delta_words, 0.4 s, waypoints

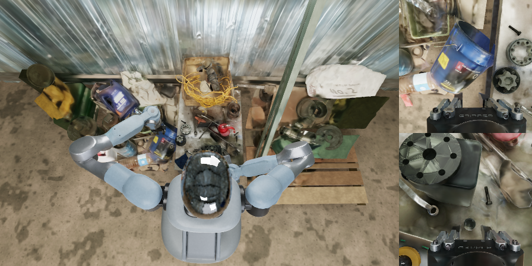R 162 1358 265, -8 94 33, 97 0 23, 38. L -253 1225 444, 0 100 -1, 100 0 4, 30. Camera 1388, 0 94 35, 100 0 0

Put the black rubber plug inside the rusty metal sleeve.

R left 2 down 12 away 4 tipaway 0 close 3 L right 0 tipaway 0 close 1
